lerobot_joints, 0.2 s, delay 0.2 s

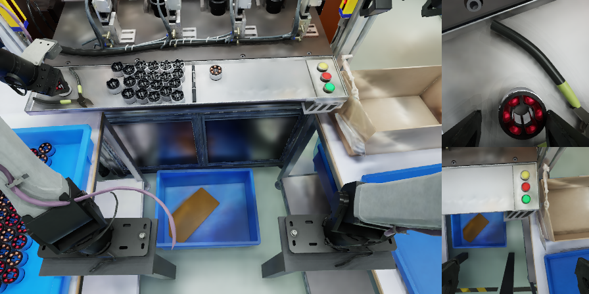R joints -13 74 91 -80 -6 -11, 272 -272 311, 46 1 -89, 0 -100 -1, 90. L joints 34 118 74 -31 19 49, 382 416 27, 39 -14 -91, -31 -95 2, 49. Camera -96 1 557, 48 -2 -88, -2 -100 1
{"right_j1.pos": -12.7, "right_j2.pos": 74.4, "right_j3.pos": 90.9, "right_j4.pos": -79.9, "right_j5.pos": -6.1, "right_j6.pos": -11.1, "right_grip.pos": 100, "left_j1.pos": 33.9, "left_j2.pos": 117.8, "left_j3.pos": 73.7, "left_j4.pos": -30.8, "left_j5.pos": 19.4, "left_j6.pos": 48.8, "left_grip.pos": 54}

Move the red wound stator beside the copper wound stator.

{"right_j1.pos": -12.7, "right_j2.pos": 74.4, "right_j3.pos": 90.9, "right_j4.pos": -79.9, "right_j5.pos": -6.1, "right_j6.pos": -11.1, "right_grip.pos": 100, "left_j1.pos": 33.2, "left_j2.pos": 117.8, "left_j3.pos": 72.1, "left_j4.pos": -28.9, "left_j5.pos": 18.9, "left_j6.pos": 47.7, "left_grip.pos": 54}
